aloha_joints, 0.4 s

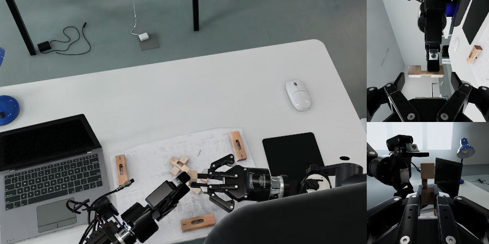R joints 48 -28 -18 78 62 53 -11, 300 7 213, 22 97 0, 97 -22 0, 19. L joints -4 23 -36 -91 67 -13 -28, 300 26 224, 53 -85 0, -1 0 -100, 87. Camera 85 72 964, 44 -7 -90, -16 -99 0
[-0.076, 0.399, -0.628, -1.580, 1.170, -0.223, -0.486, 0.99, 0.845, -0.484, -0.306, 1.369, 1.074, 0.918, -0.183, 0.22]

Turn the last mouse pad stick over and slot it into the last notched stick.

[-0.064, 0.358, -0.666, -1.567, 1.206, -0.248, -0.469, 0.57, 0.845, -0.484, -0.306, 1.369, 1.074, 0.918, -0.183, 0.05]
